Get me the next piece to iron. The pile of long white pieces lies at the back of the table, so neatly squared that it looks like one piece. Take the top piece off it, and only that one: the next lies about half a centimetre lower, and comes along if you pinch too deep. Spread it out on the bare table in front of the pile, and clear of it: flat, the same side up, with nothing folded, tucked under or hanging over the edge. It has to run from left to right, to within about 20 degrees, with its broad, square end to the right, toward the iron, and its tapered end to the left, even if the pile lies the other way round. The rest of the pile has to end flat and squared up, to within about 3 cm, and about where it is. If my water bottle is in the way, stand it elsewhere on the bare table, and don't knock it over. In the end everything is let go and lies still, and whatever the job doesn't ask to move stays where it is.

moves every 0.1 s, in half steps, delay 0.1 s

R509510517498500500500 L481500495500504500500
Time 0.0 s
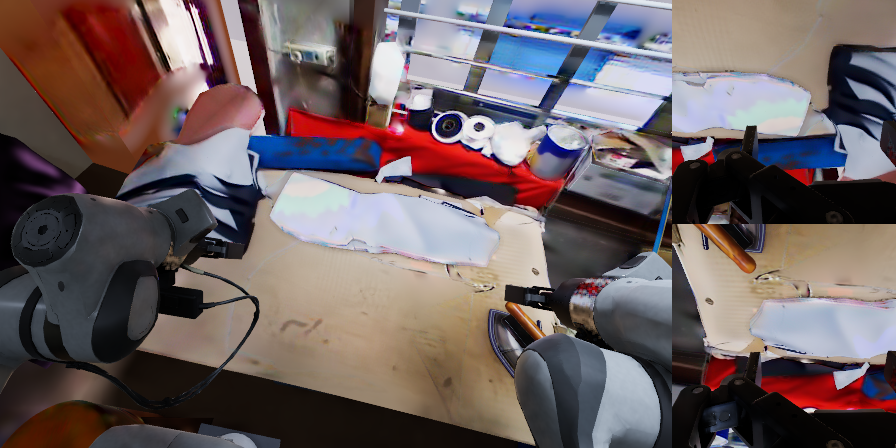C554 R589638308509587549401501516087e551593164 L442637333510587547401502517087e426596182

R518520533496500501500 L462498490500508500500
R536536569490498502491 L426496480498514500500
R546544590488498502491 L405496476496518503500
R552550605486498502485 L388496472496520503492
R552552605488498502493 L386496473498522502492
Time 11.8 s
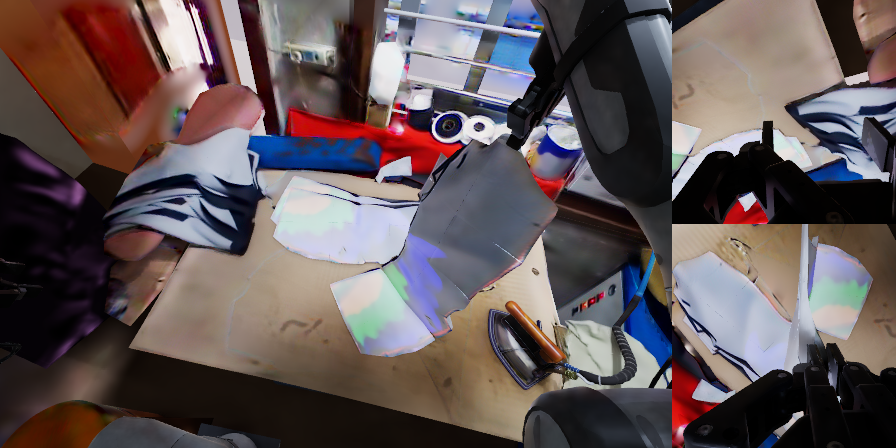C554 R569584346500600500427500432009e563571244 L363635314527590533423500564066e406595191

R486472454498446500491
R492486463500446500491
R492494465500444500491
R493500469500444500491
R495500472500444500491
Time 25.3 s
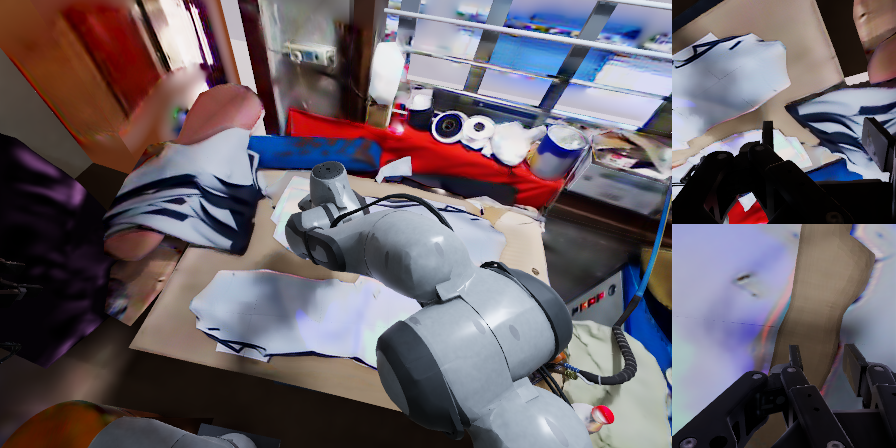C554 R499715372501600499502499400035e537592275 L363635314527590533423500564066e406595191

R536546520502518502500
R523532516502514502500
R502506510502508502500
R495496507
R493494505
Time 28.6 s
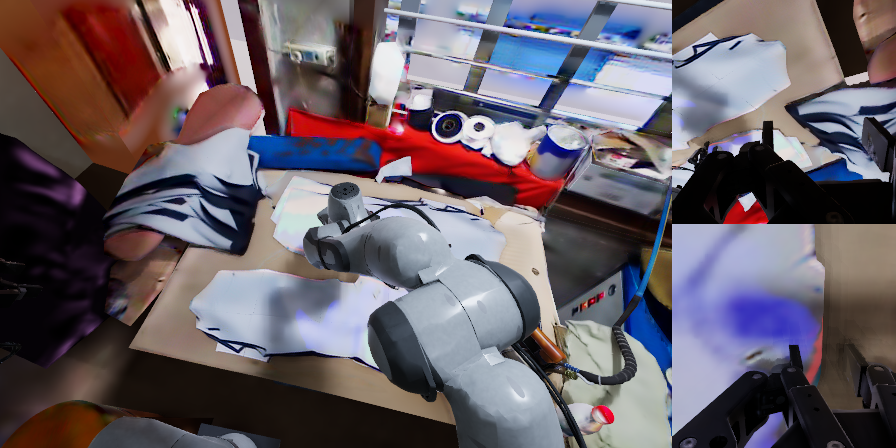C554 R505733377500600500491500400035e536602283 L363635314527590533423500564066e406595191

R500500500
R500500500
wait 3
R500496500
R498492502
R498492502500498500465
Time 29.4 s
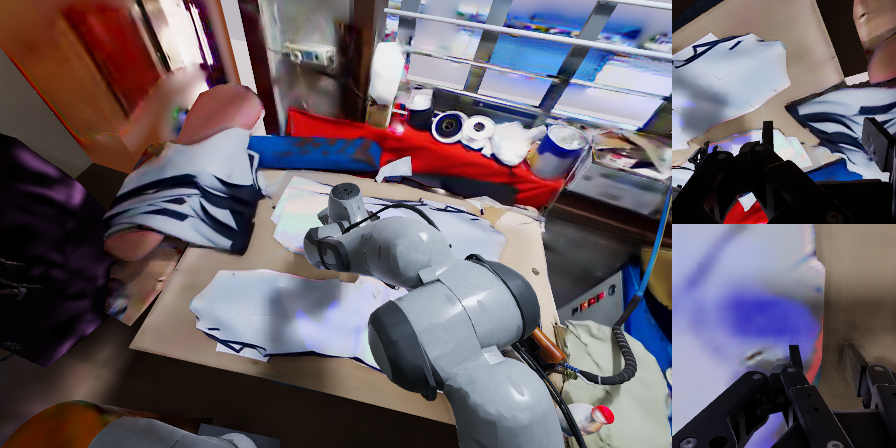C554 R505733377500600500491500400035e537602283 L363635314527590533423500564066e406595191

R500496500500498500465
R500500500500500500467
R500500500500500500477
R500500500500500500486
R500500500500500500490
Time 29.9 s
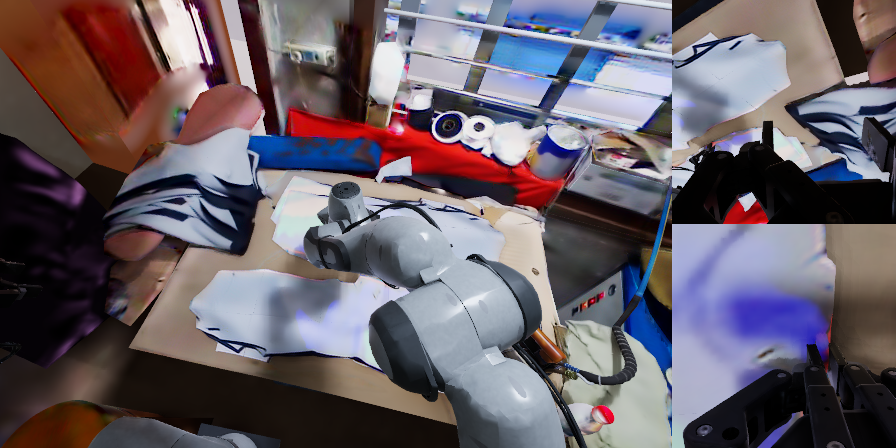C554 R505733377500600500492500400009e537602283 L363635314527590533423500564066e406595191

R500500502500500500490
R500500500500500500490
hold
hold
hold
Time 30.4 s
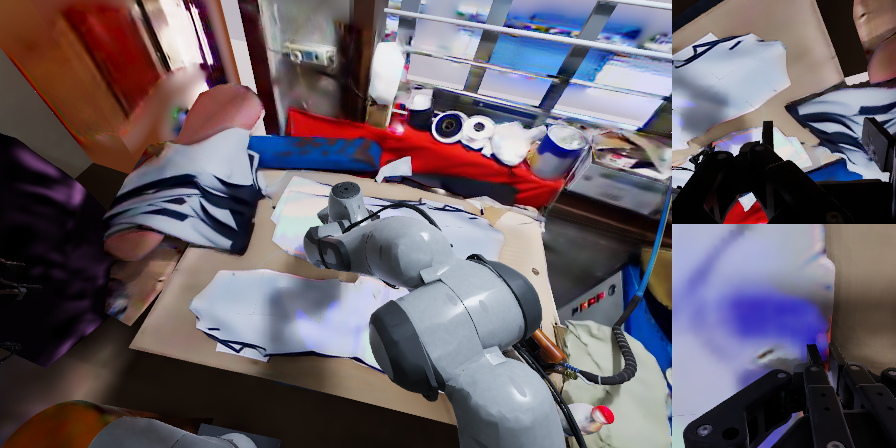C554 R505733377500600500492500400009e537602283 L363635314527590533423500564066e406595191

hold
hold
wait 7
R499484504
R497470507
R491466518500504500491
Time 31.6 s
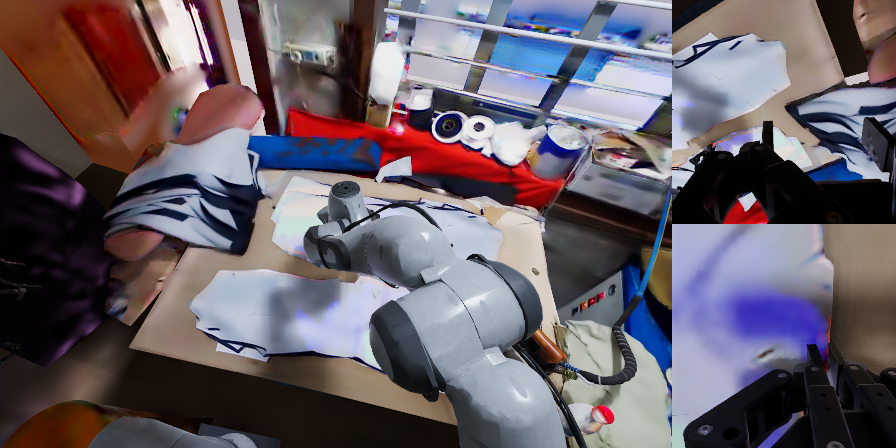C554 R505730378500600500492500400009e537602283 L363635314527590533423500564066e406595191

R486476527498508500491
R482494536498508498491
R480504540500508498491
R480508540500508500491
R482508538500508500491
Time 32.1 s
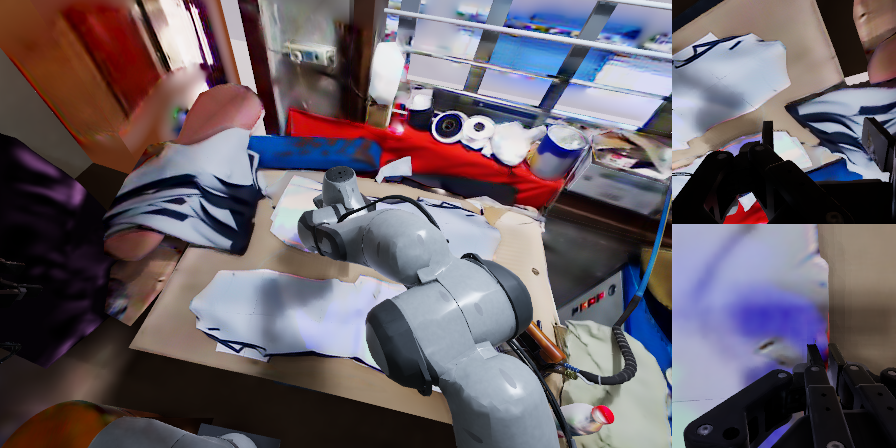C554 R501727385500600500485500401009e536605285 L363635314527590533423500564066e406595191

R487512529500506500491
R491518520500504500491
R495514507
R497504505
hold
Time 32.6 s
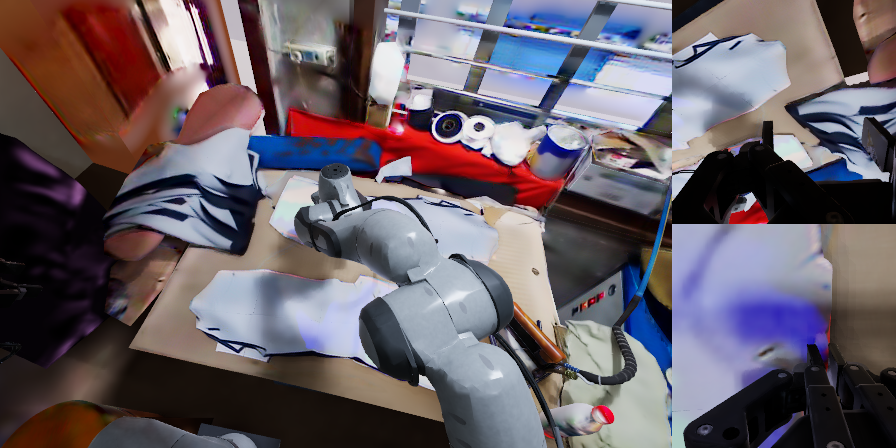C554 R499730390500600500481500402009e534612289 L363635314527590533423500564066e406595191

hold
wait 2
R501498504500502500491
R501500508500504500491
R502500512500506500491
R502504514500506498491
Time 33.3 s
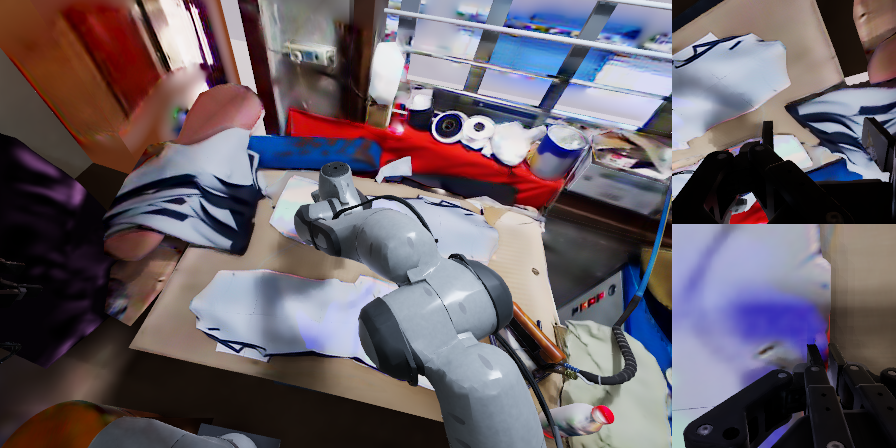C554 R499729391500600500479500402009e534612289 L363635314527590533423500564066e406595191

R502502510
R501502504
hold
hold
hold
R502500502500500500526
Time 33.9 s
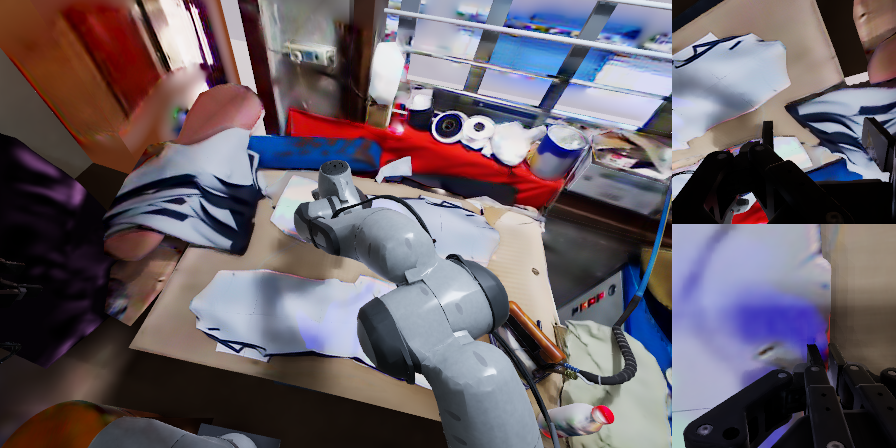C554 R499730392500600500477500403009e534613289 L363635314527590533423500564066e406595191

R502500502500500500526
R502500502500500500525
R500500500500500500517
R500500500500500500508
hold
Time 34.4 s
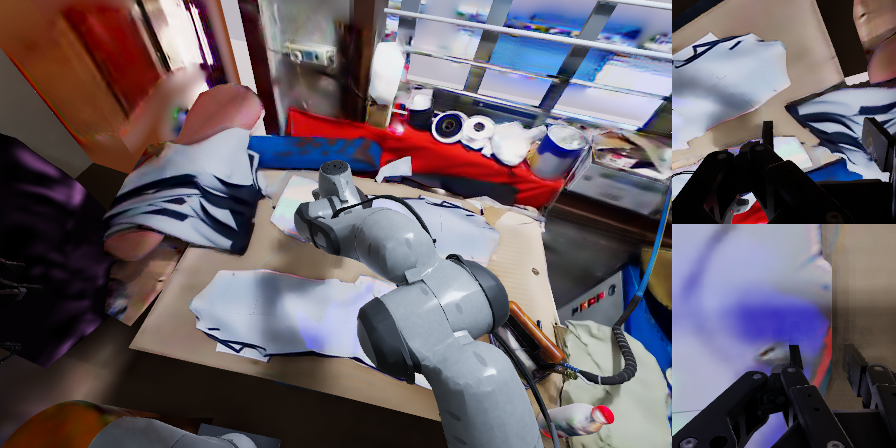C554 R499730392500600500477500403035e534613289 L363635314527590533423500564066e406595191

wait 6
R500480500
R500460500
R503428493
R508410486498502500500
R527410465498510502500
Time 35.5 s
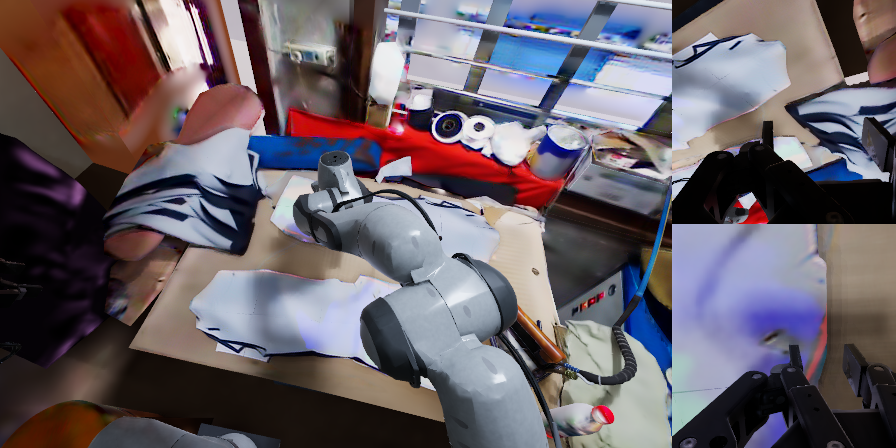C554 R499717392500600500477500403035e536606285 L363635314527590533423500564066e406595191

R542416446501514504500
R560432425501520504500
R567442416503524506500
R570448411503524506500
R570448411503522506500
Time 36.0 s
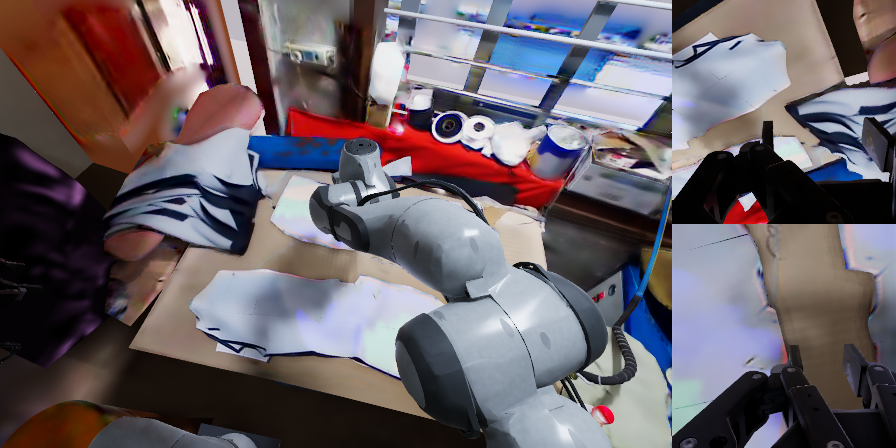C554 R514699375497600502459500409035e545585268 L363635314527590533423500564066e406595191

R568444411501524504500
R569444415503524506500
R569446415505524505500
R570446413505524503500
R570446411503524504500
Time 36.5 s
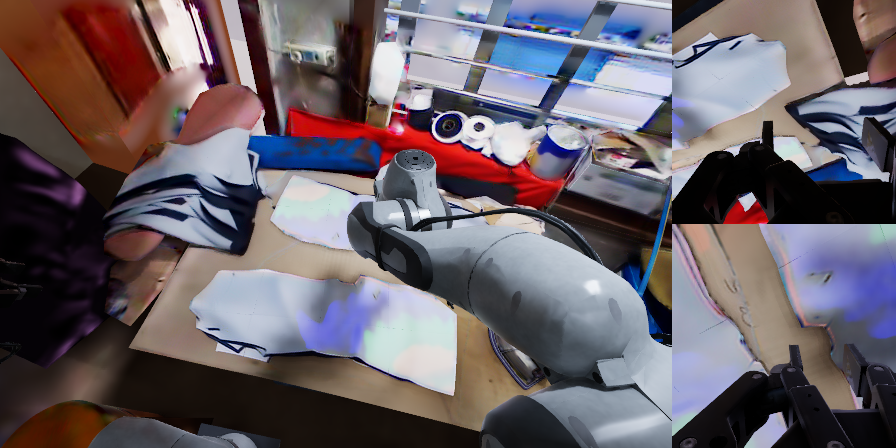C554 R530685356494600505441500419035e556572245 L363635314527590533423500564066e406595191

R568446413503524504500
R570446413503524504500
R568446411503524504500
R568446411503522504500
R570446413503522504500
